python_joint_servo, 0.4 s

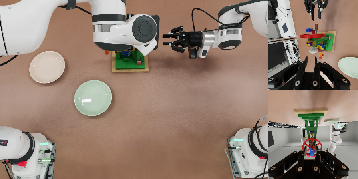R joints 6 31 9 -126 102 99 23, 485 -134 184, 1 100 1, -100 1 1, 41. L joints -5 22 -61 -105 58 109 3, 445 47 305, 54 17 -82, -84 6 -54, 32. Camera -66 13 1039, 33 1 -94, -2 -100 -2
right.servo_j([0.101, 0.534, 0.160, -2.195, 1.785, 1.732, 0.400])
right.gripper.move(0.041)
left.servo_j([-0.095, 0.378, -1.070, -1.825, 1.016, 1.899, 0.049])
left.gripper.move(0.032)

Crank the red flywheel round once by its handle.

right.servo_j([0.106, 0.559, 0.162, -2.173, 1.786, 1.737, 0.386])
right.gripper.move(0.040)
